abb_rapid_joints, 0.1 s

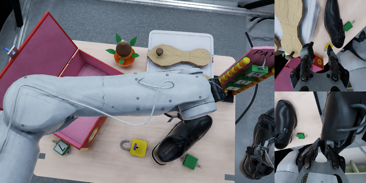R joints 61 -53 -108 -122 67 13 13, 249 -390 148, -1 0 -100, -28 -96 0, 7. L joints -5 -97 8 -73 -1 12 -75, 364 -126 219, 4 -8 -100, -92 -40 -1, 42. Camera 230 0 943, 24 3 -97, 12 -99 0
T_ROB_R: MoveAbsJ [61.4,-53.1,-107.9,-122.4,67.3,12.6,13.2], vmax, fine, tool0;
T_ROB_R: g_MoveTo 7.4;
T_ROB_L: MoveAbsJ [-5.3,-96.5,7.9,-72.6,-0.5,12.0,-74.9], vmax, fine, tool0;
T_ROB_L: g_MoveTo 41.8;

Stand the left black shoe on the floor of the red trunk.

T_ROB_R: MoveAbsJ [61.4,-53.1,-107.9,-122.3,67.3,12.6,13.2], vmax, fine, tool0;
T_ROB_R: g_MoveTo 0.0;
T_ROB_L: MoveAbsJ [-4.2,-95.5,10.6,-78.3,-2.9,22.5,-72.5], vmax, fine, tool0;
T_ROB_L: g_MoveTo 35.6;
